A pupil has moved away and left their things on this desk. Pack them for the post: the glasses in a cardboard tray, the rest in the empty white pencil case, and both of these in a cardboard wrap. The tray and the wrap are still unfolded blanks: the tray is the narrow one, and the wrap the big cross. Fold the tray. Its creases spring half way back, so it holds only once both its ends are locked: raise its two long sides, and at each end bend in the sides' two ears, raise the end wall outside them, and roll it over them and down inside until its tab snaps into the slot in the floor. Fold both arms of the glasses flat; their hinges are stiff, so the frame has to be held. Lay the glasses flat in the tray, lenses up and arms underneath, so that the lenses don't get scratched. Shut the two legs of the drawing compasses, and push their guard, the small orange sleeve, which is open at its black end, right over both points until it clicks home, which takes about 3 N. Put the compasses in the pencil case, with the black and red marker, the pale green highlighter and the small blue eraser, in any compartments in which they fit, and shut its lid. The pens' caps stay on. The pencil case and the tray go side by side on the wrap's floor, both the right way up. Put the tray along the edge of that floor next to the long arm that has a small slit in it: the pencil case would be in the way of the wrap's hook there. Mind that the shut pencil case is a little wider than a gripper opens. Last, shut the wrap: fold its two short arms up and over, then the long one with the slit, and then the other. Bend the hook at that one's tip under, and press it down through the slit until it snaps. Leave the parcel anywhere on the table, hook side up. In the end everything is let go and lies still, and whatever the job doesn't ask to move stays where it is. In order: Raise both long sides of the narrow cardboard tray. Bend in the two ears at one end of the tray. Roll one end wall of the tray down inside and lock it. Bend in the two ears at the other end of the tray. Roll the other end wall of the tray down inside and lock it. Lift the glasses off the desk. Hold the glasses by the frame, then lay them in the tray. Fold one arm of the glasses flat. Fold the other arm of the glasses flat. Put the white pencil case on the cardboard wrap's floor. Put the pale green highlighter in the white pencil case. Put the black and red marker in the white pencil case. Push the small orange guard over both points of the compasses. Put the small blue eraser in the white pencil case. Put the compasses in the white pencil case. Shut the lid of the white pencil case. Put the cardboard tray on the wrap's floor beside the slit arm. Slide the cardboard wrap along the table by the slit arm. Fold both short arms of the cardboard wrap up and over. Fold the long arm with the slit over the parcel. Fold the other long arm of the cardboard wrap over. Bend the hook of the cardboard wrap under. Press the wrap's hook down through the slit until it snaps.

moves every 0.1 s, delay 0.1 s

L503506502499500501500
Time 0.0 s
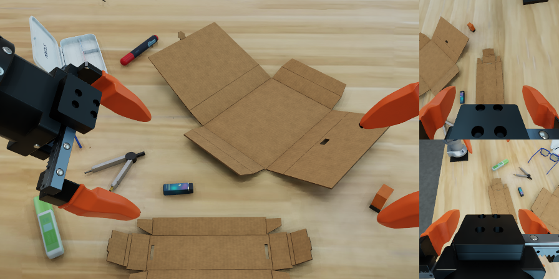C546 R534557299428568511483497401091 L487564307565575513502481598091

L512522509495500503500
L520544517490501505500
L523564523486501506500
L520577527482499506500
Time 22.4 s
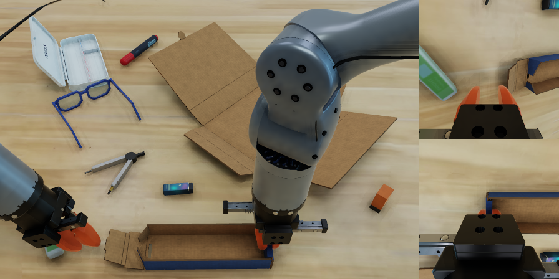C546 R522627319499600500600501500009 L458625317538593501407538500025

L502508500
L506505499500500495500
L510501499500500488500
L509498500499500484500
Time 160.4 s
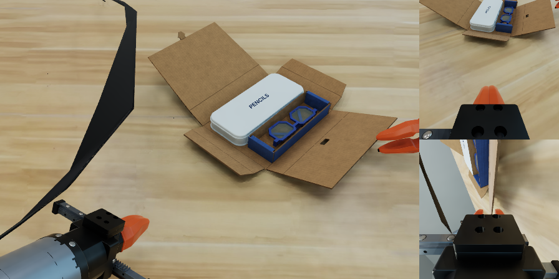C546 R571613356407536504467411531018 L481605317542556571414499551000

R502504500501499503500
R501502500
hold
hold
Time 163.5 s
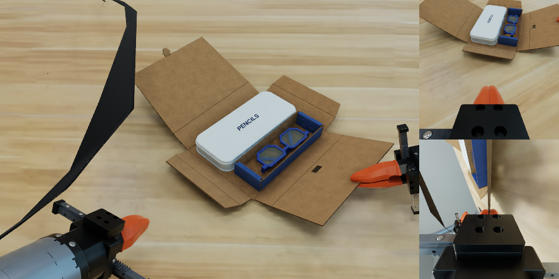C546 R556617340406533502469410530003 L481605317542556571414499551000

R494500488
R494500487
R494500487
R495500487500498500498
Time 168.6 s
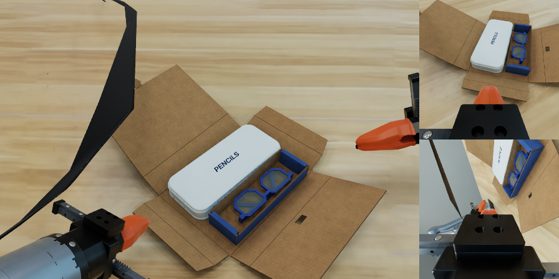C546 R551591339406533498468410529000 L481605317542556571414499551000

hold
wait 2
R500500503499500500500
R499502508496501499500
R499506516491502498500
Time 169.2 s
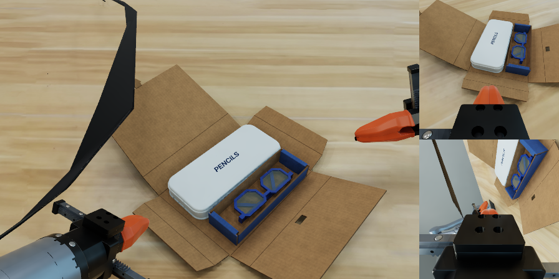C546 R551591340406533498468411532000 L481605317542556571414499551000

R499509523488503498500
R499513529484504497500
R498516532481505496500
R497519535480506496500
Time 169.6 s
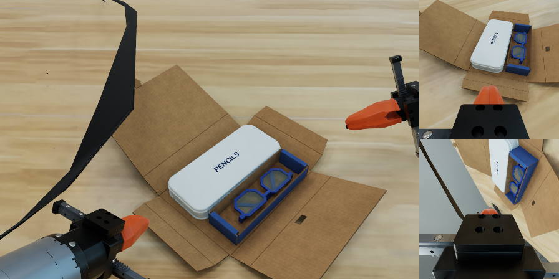C546 R551595352407536496467422553000 L481605317542556571414499551000

R496521536478506495500
R496524537476507495500
R496526536477507495500
R496529534477508494500
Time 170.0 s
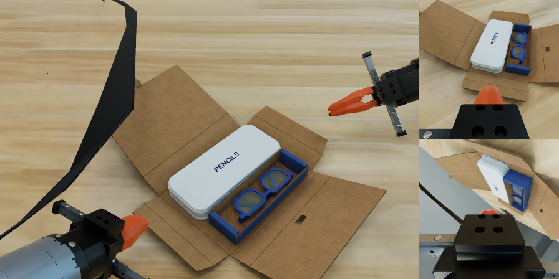C546 R550602365409540493469444577000 L481605317542556571414499551000

R495529531477508494500
R495529527478507494500
R495529523479507494500
R495527519482507494500
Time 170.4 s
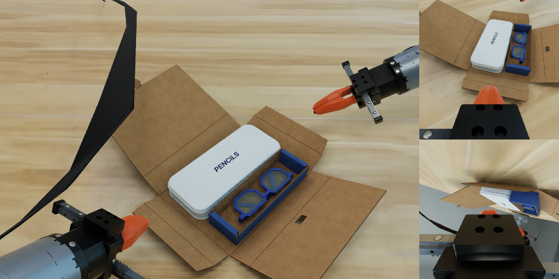C546 R548614379412546489477479595000 L481605317542556571414499551000

R496524515485506495500
R497520511487505496500
R498516508490504497500
R498510504495502499500
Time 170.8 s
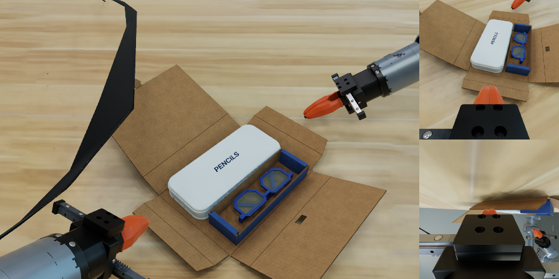C546 R547622384413548487485499599000 L481605317542556571414499551000

R499505501
hold
hold
hold
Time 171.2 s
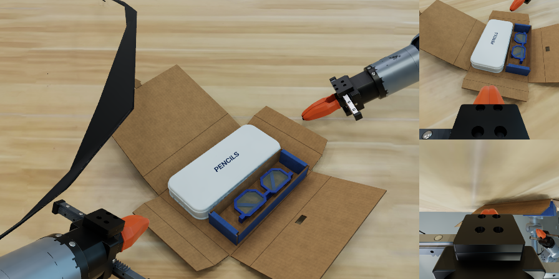C546 R547623384413548487485500599000 L481605317542556571414499551000

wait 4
L500506499
L500512499
L499516499
L498516499
L498516498500499501500
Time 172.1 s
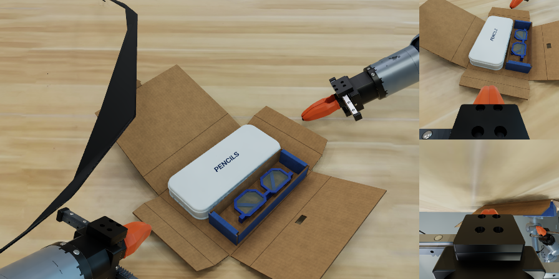C546 R547623384413548487485501599000 L481610317543556571414500551000

L499516498
L500511499
L499511499
L499513499
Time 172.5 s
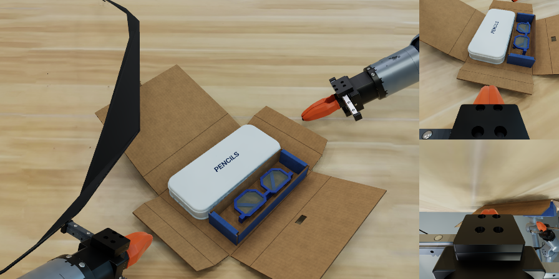C546 R547623384413548487485501599000 L481614316542556571414500551000

L498516498500499501500
L498517498
L499516498
L498516499
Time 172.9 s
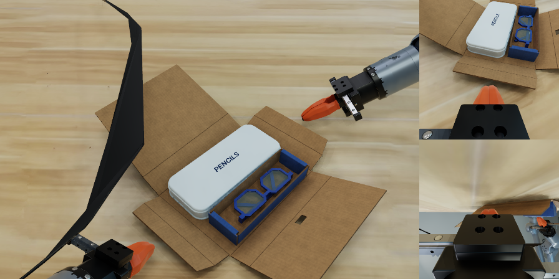C546 R547623384413548487485501599000 L481620315541556572413500550000

L499511499
R498505498 L500511501
R497511496 L502512503
R497511495 L500514504
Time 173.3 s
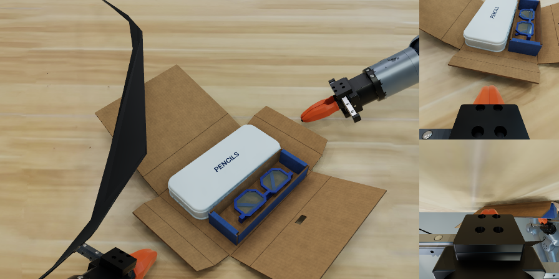C546 R546625384413548487485500599000 L482625316542556572413500550000

R495506493 L503509507
R492502490 L506504510
R491499490 L508501510
R491488490 L509490510
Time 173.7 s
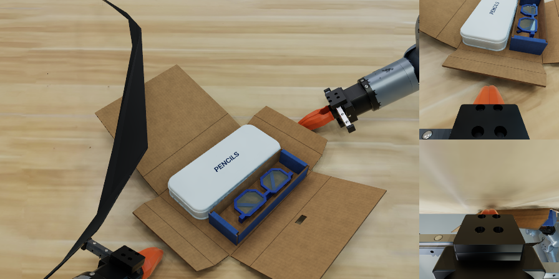C546 R544627381413548487485501599000 L483627318541556572414499550000

R490477489 L510480511
R489476489 L513476513
R488481488 L514480514
R489487488 L512486513
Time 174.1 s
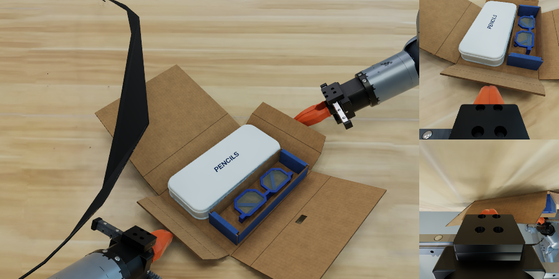C546 R539620376413548487485501599000 L488620323541557572414498550000

R489490489 L510490512
R491492490 L509492511
R490494489 L510494511
R490496489 L510496511
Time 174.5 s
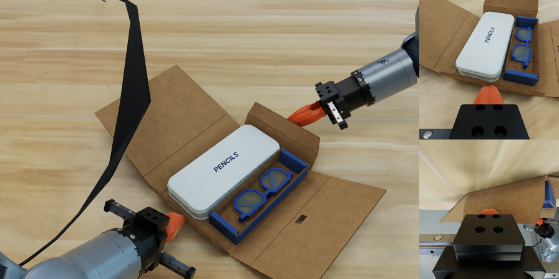C546 R536617373413548487485501599000 L491617327541557572414499550000

R491497490 L508497510
R493497491 L507498509
R494497492 L507499508
R493499492 L507501508
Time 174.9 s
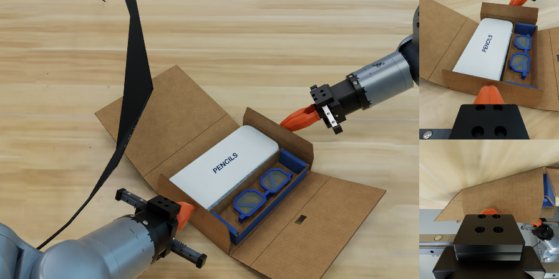C546 R533616369413548487486501599000 L495616330541556572414499550000

R492501492 L507502508
R495501493 L504501506
R496502494 L503502505
R496504495 L504504505
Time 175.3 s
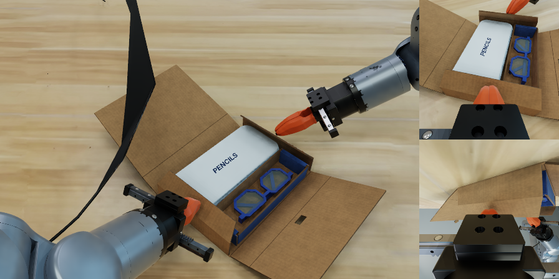C546 R531616368413548487486500599000 L497617332541556572414499550000

R496505495 L504505505
R497505495 L502506503
R498505496 L501506502
R498506496 L500507502
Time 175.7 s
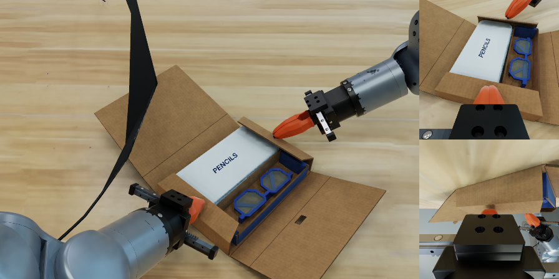C546 R530617367413548487485500599000 L498618333541556572413500550000

R498505496 L499506501
R499504497 L498504501
R499503497 L498503500
R501495499 L496494498
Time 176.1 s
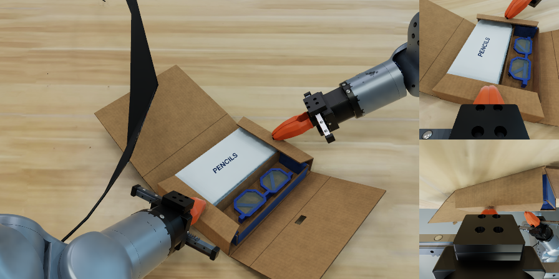C546 R530618367413548487485500599000 L498619333541556572413500550000

R503487501 L494486496
R503489504 L498487497
R502495504 L502494499
hold
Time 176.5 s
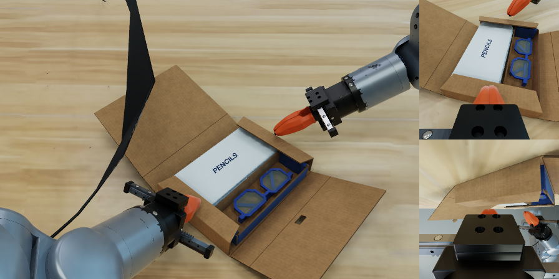C546 R530615367413548486485501599000 L496616332541557572413499550000

hold
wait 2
R503497496504498497500 L497498504497497498500
R505494491507496495500 L494497508493495496500
R504491488508496495500 L493496512492495495500
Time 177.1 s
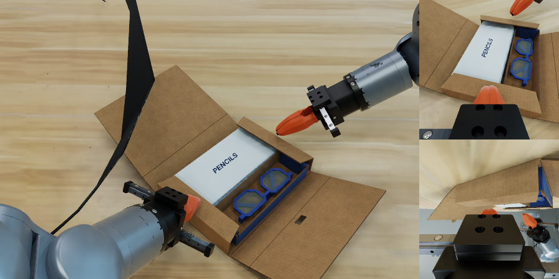C546 R532614366416552487482496598000 L496616333540559570412504547000

R503492489507497496500 L494496512493495496500
R503492489507496496500 L493496512493495496500
R504492488508495495500 L493495512493495495500
R503491487508496495500 L492495512492494495500
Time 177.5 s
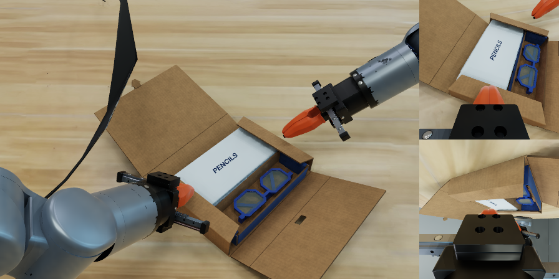C546 R534611361420559488476487596000 L493615337539564566410514540000

R503492489507496496500 L493496511493495496500
R503492489507496496500 L494496512494495496500
R504492489508496495500 L493496512493495496500
R503491488509495495500 L492496512492495496500
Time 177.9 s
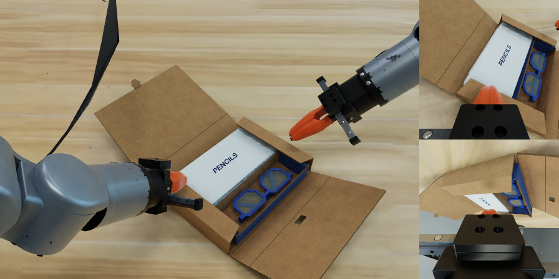C546 R535609357425565490470480593000 L491614341539569562408522533000

R503492489507496496500 L493496511493495496500
R503492489507496496500 L493496512493495496500
R504492489508496495500 L492496512492495495500
R503491488509496495500 L492495513492494495500
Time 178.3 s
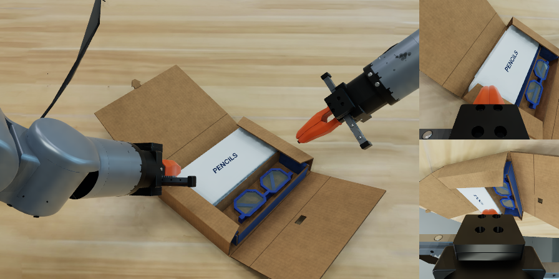C546 R537606353431572494462471588000 L488612345540574555408532523000

R503492489508496496500 L493496511494495496500
R503492488507496496500 L493496511494495496500
R504492488508496496500 L492496512492495496500
R503491488508495496500 L492495513492495496500
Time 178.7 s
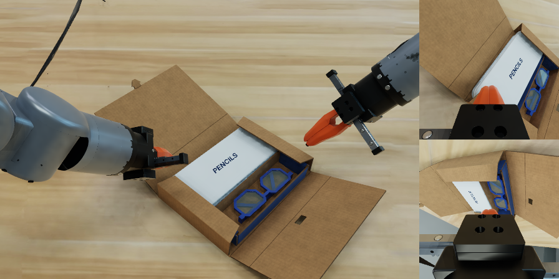C546 R539603349436576499456465583000 L486611348540577550409538515000

R503493489507496496500 L493496512494495496500
R503493489507496495500 L493496511493495496500
R504492488508495495500 L492497511492495496500
R503491488508495495500 L492496513493494495500
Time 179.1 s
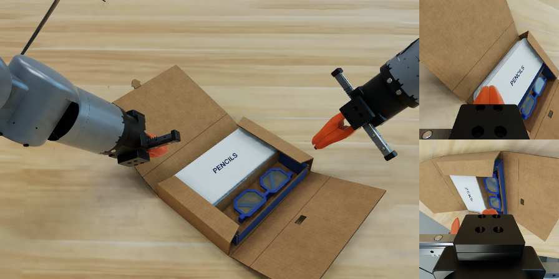C546 R541600344442581504448459575000 L483609352542580543411545503000

R503492489507496496500 L492498511493495496500
R503493488508496496500 L492498512492495496500
R504494487509496495500 L492497513492494496500
R504493486509495495500 L491497514492494496500
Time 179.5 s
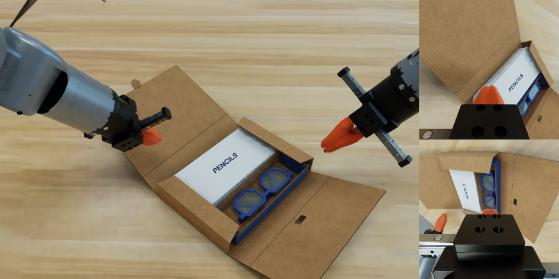C546 R543597340448585511441455567000 L481608356544582537414550491000

R502495490507496496500 L493499510493496497500
R502498491507496496500 L492499511493495496500
R503500489508495495500 L492498512491494495500
R503500488509494495500 L490497514491494496500
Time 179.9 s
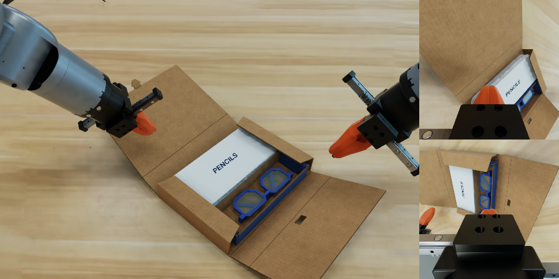C546 R544596336452586517434453559000 L479607359547583531418553481000

R502499491507496496500 L493498511494496497500
R502501492507496496500 L493499510494495497500
R502503492508495495500 L492499511491494496500
R502505490509495495500 L491497513491494495500
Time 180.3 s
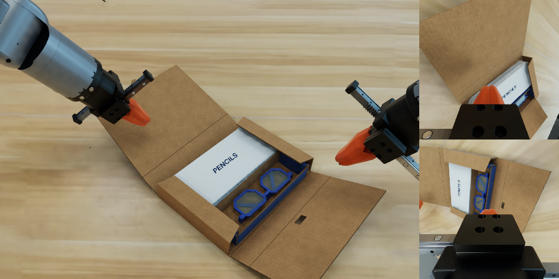C546 R546597333458587525427451547000 L476605364550583524423555468000

R501503492506496497500 L492499511494496496500
R502504491506496496500 L493499510493496497500
R503506493508496495500 L492498511491495496500
R502507490509495494500 L491497514491494495500
